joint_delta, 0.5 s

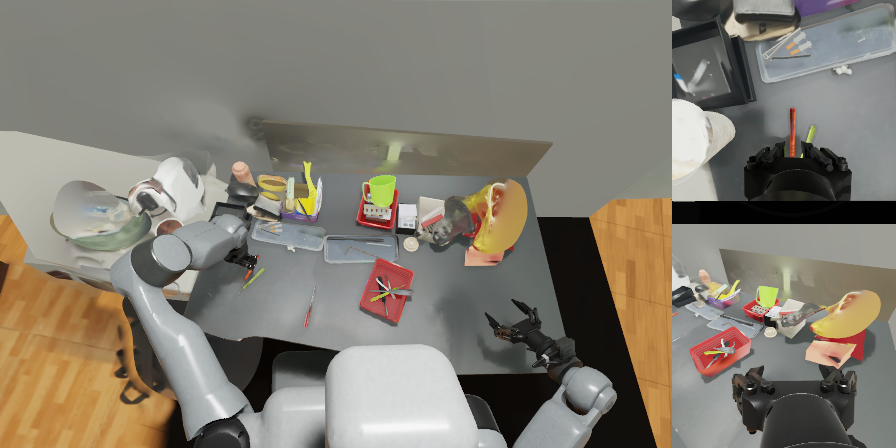R joints 84 -73 -86 116 3 -30 -80, 299 -448 196, 74 32 -59, 39 -92 0, 89. L joints 135 63 -48 -78 -123 35 4, 490 294 42, 1 -2 -100, -43 -90 1, 28. Camera 50 31 1386, 40 -2 -92, -3 -100 1

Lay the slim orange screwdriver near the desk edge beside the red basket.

L508544546521467470529501
